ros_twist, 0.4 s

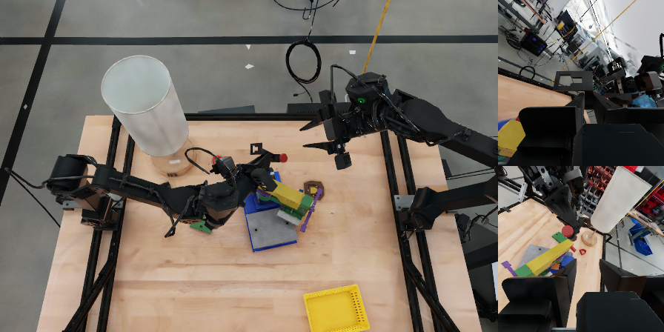R 125 -110 317, 4 82 -57, 89 23 40, 33. L 81 -15 297, 79 -61 -6, -35 -53 77, 10. Camera -271 15 1049, 40 1 -92, 1 -100 -1

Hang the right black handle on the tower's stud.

right_twist: {linear: {x: 0.000, y: 0.000, z: 0.000}, angular: {x: 0.00, y: 0.00, z: 0.00}}
right_gripper: {position: 0.033}
left_twist: {linear: {x: 0.043, y: -0.044, z: 0.007}, angular: {x: -0.16, y: 0.01, z: 0.22}}
left_gripper: {position: 0.000}
